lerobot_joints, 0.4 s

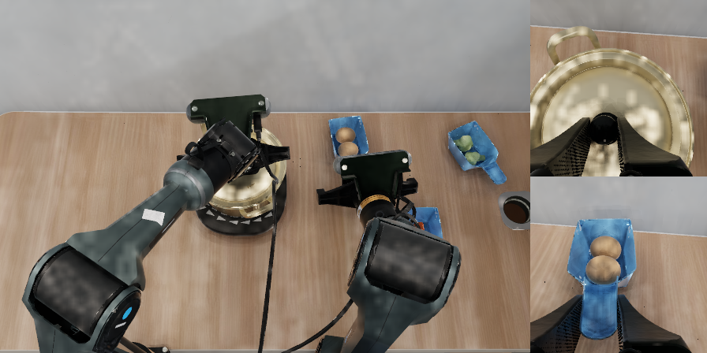R joints -22 97 -23 -40 -36 18, 348 -198 41, 80 12 -58, 15 -99 -1, 25. L joints -35 91 -61 19 48 -48, 325 11 131, 46 1 -89, 9 -100 3, 22. Camera -120 -42 976, 44 1 -90, 1 -100 0
{"right_j1.pos": -21.8, "right_j2.pos": 97.1, "right_j3.pos": -23.4, "right_j4.pos": -40.4, "right_j5.pos": -36.1, "right_j6.pos": 17.8, "right_grip.pos": 25, "left_j1.pos": -34.9, "left_j2.pos": 91.1, "left_j3.pos": -61.0, "left_j4.pos": 18.8, "left_j5.pos": 47.5, "left_j6.pos": -48.3, "left_grip.pos": 22}

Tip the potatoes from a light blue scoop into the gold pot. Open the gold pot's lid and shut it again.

{"right_j1.pos": -21.7, "right_j2.pos": 89.4, "right_j3.pos": -25.9, "right_j4.pos": -51.6, "right_j5.pos": -29.4, "right_j6.pos": 30.6, "right_grip.pos": 0, "left_j1.pos": -34.5, "left_j2.pos": 89.7, "left_j3.pos": -67.0, "left_j4.pos": 16.3, "left_j5.pos": 54.9, "left_j6.pos": -45.1, "left_grip.pos": 0}
